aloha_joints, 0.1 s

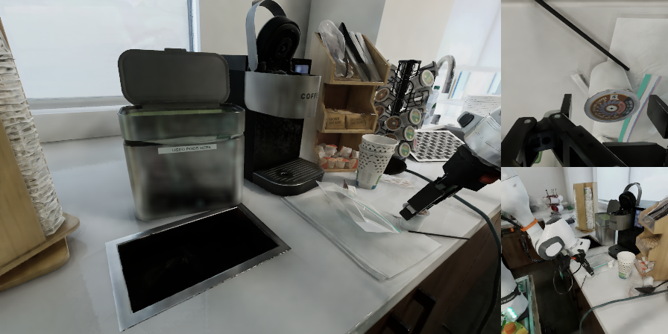R joints 3 -9 -17 -169 -21 186 10, 427 -51 43, 42 -2 -91, 6 100 0, 76. Camera 276 489 319, 74 -53 -41, -57 -82 5
[0.051, -0.148, -0.295, -2.942, -0.373, 3.245, 0.170, 0.85]

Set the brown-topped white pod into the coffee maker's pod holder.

[0.051, -0.149, -0.295, -2.942, -0.373, 3.245, 0.170, 0.40]
